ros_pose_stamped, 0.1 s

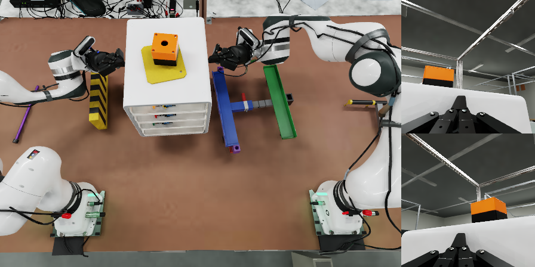R 449 -18 340, -49 73 47, 83 56 0, 0. L 428 294 349, -43 -75 50, -87 49 -1, 0. Camera -98 20 1039, 36 0 -93, -1 -100 -1
right_pose: {position: {x: 0.4490, y: -0.0178, z: 0.3400}, orientation: {x: -0.240, y: -0.453, z: -0.404, w: 0.758}}
right_gripper: {position: 0.0000}
left_pose: {position: {x: 0.4281, y: 0.2937, z: 0.3495}, orientation: {x: 0.251, y: -0.435, z: 0.437, w: 0.746}}
left_gripper: {position: 0.0000}

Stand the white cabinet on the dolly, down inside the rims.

right_pose: {position: {x: 0.4418, y: 0.0035, z: 0.3777}, orientation: {x: -0.228, y: -0.442, z: -0.404, w: 0.768}}
left_pose: {position: {x: 0.4204, y: 0.2591, z: 0.3800}, orientation: {x: 0.247, y: -0.421, z: 0.442, w: 0.752}}
left_gripper: {position: 0.0001}
